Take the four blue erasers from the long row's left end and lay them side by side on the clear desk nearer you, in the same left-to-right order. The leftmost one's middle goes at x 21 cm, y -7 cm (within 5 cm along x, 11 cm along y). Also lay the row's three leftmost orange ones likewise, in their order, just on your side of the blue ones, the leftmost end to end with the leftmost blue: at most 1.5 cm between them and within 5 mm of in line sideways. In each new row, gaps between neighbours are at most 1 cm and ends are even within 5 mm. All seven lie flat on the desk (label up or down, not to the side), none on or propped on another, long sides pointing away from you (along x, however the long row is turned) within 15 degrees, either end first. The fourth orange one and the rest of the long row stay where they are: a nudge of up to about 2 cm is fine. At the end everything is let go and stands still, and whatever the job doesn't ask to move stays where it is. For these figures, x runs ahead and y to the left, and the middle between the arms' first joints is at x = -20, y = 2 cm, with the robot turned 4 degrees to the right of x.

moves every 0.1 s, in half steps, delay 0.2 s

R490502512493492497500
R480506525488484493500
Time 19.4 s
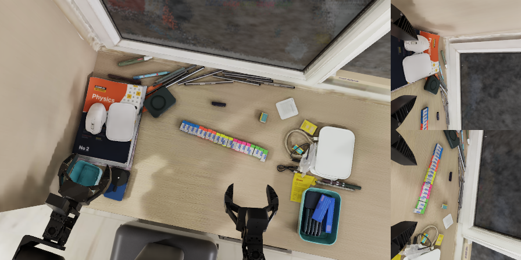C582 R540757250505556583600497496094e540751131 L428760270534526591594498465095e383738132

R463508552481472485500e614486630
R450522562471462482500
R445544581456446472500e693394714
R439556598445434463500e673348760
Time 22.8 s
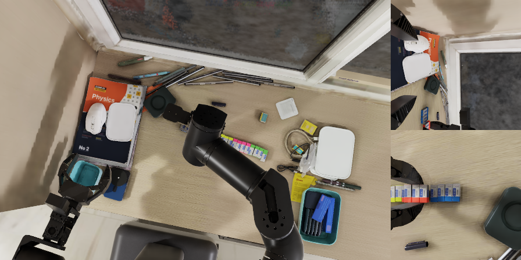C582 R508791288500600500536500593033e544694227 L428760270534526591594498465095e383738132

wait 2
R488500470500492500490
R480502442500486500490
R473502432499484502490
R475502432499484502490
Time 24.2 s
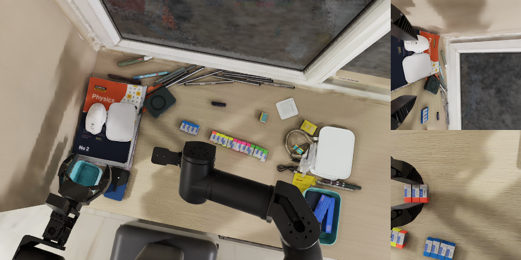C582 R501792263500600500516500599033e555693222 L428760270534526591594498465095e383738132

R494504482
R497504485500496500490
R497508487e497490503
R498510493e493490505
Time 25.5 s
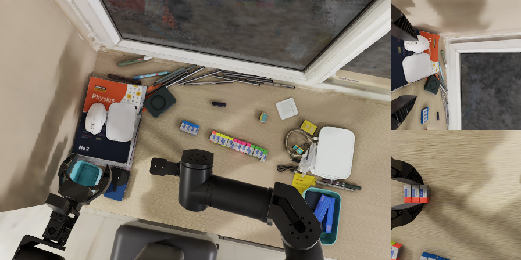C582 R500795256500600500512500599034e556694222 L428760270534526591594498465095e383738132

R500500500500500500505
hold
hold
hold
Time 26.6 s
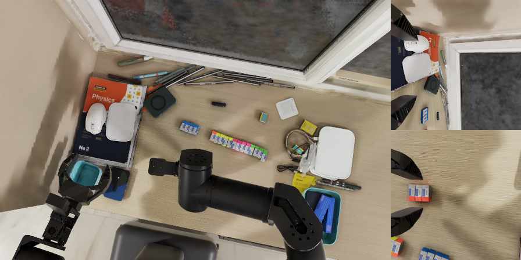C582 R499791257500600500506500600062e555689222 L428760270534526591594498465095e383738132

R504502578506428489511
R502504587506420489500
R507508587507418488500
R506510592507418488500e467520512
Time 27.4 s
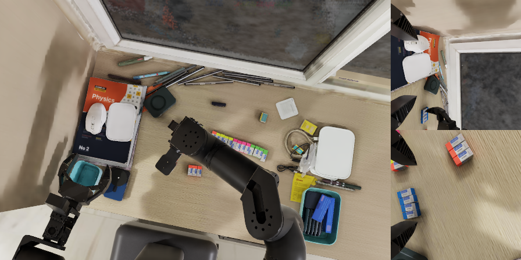C582 R496793285505599509419499559094e543683228 L428760270534526591594498465095e383738132

R504508521503484497500e490526500
R502502507e503520497
hold
hold
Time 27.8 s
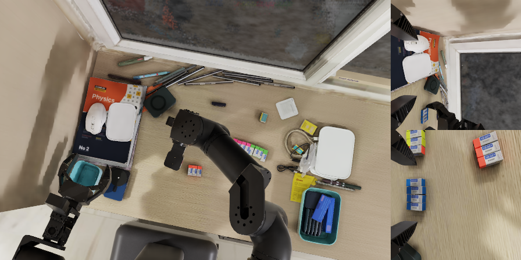C582 R496796293506599513407501536094e536688230 L428760270534526591594498465095e383738132

hold
hold
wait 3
R500502503500502500482
R499504504499504502482
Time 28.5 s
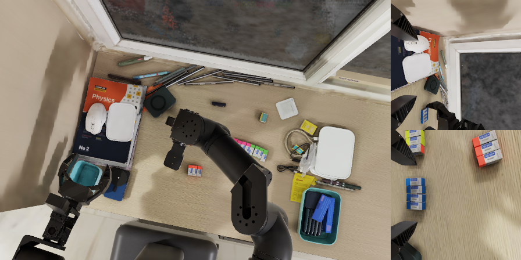C582 R496796293505599513407500537094e536689230 L428760270534526591594498465095e383738132

R499502504499502502460
R497500500500500500460
R497500500500500500470
R497500500500500500485
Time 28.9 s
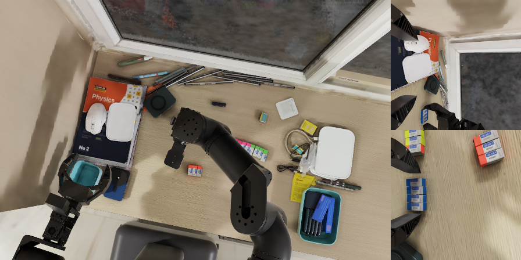C582 R496796293505599513408500538066e536690230 L428760270534526591594498465095e383738132

R497500500500500500488
R497500497500500500488
R498500499500500500488
R498490499
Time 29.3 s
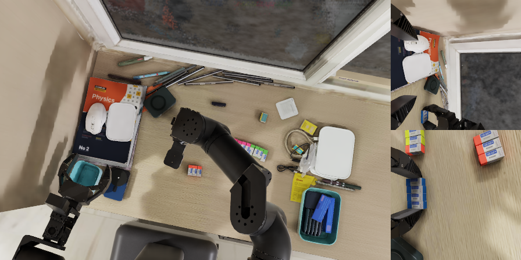C582 R496796293505599513408500538056e536690230 L428760270534526591594498465095e383738132

R500480500
R503482503e517504495
R502490504e514510496
hold
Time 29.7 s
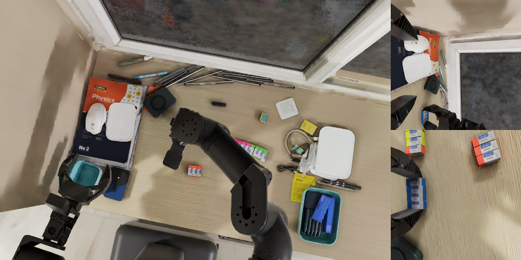C582 R495795293505599512407500538056e536689230 L428760270534526591594498465095e383738132

hold
hold
hold
R510500472500492500490
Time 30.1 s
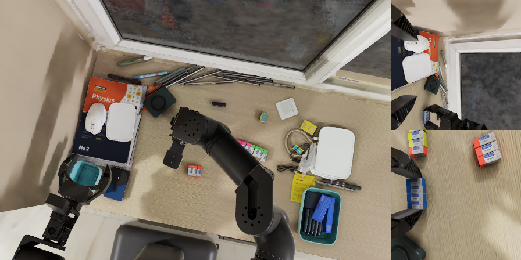C582 R495794293505599513408500538056e539690229 L428760270534526591594498465095e383738132

R518500443500484500490
R516498449500486500490
R513496449500486500490
R515496443500484500490e556496478
R519498448500486500490e552500477
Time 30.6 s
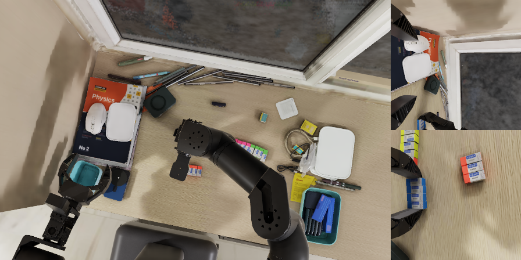C582 R498794284504599513405500530056e546687227 L428760270534526591594498465095e383738132

R508500455500488503490
R504498463500490500490
R509498469500492500490
R509498476500492500490
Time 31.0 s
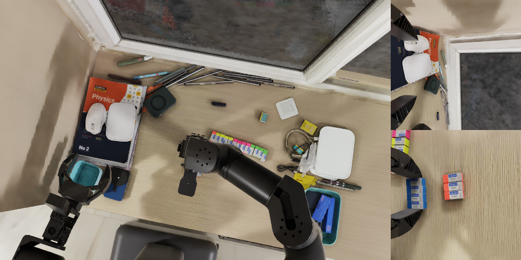C582 R501794274503599513402500520056e555686223 L428760270534526591594498465095e383738132

R509498482
R504496485500496500490
R504498488
R506504492
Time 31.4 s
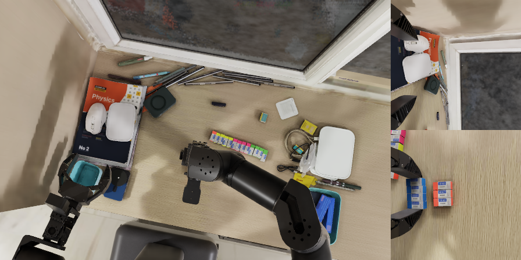C582 R502794269502599513401500516056e558685221 L428760270534526591594498465095e383738132

R504508495
R504512495
R502510494
R503506497
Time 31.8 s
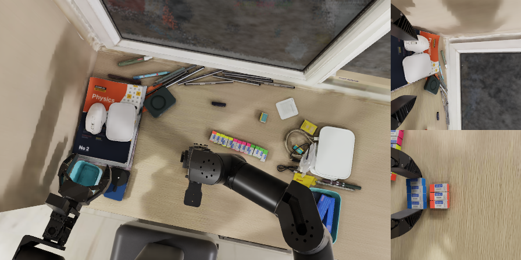C582 R503795268502599514401500515056e559685221 L428760270534526591594498465095e383738132

hold
hold
hold
R502500501500500500516
R502500501500498500516
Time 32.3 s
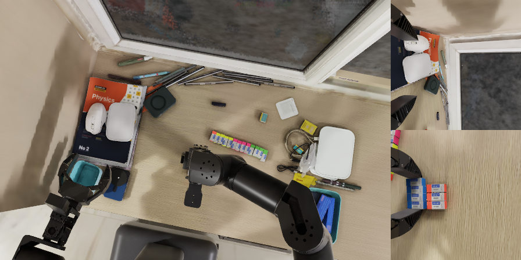C582 R503795267502599513401500515056e559686221 L428760270534526591594498465095e383738132

R502500501500500500513
R502500501500500500506
hold
hold
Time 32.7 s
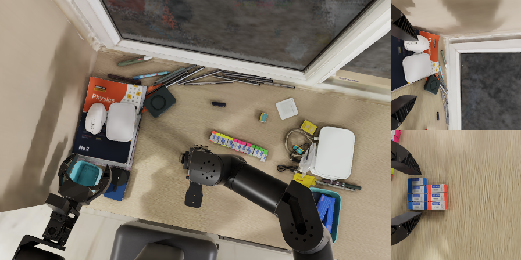C582 R503796267502599513401500514070e559686221 L428760270534526591594498465095e383738132

hold
hold
R500480500
R500460500
R497436503
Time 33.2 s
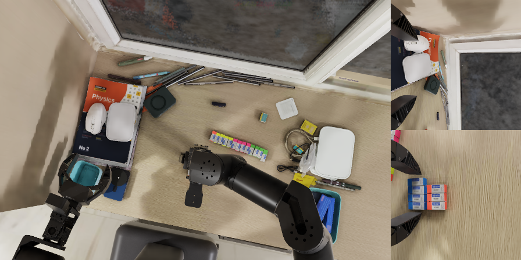C582 R503795267502599513401500514070e560685220 L428760270534526591594498465095e383738132

R496426502
R497452503
R499484502
R500500497
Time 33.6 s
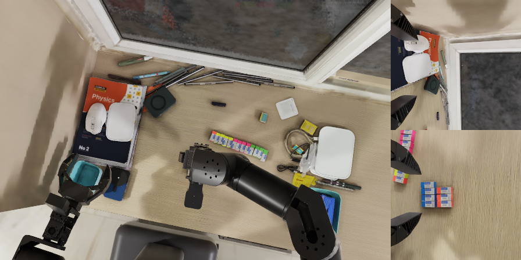C582 R503784267502599513401500515070e562680219 L428760270534526591594498465095e383738132

hold
hold
hold
hold
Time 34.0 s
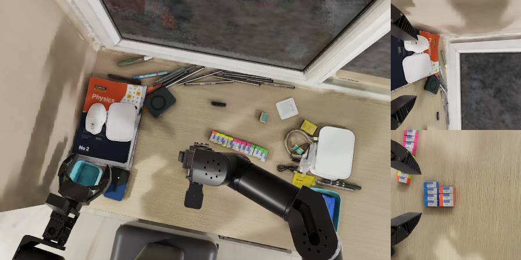C582 R503783267502599513401500514070e562679219 L428760270534526591594498465095e383738132

hold
hold
hold
hold
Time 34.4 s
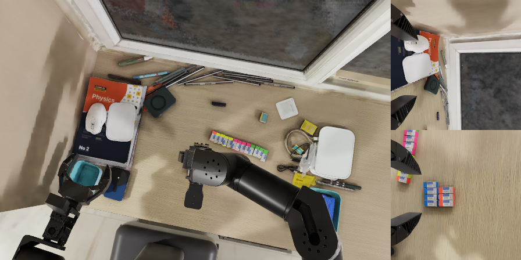C582 R503783267502599513401500514070e562679219 L428760270534526591594498465095e383738132

hold
hold
hold
hold
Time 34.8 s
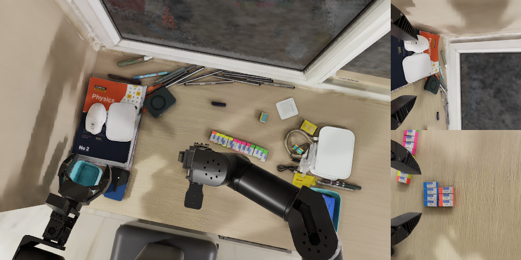C582 R503783267502599513401500514070e562679219 L428760270534526591594498465095e383738132

done
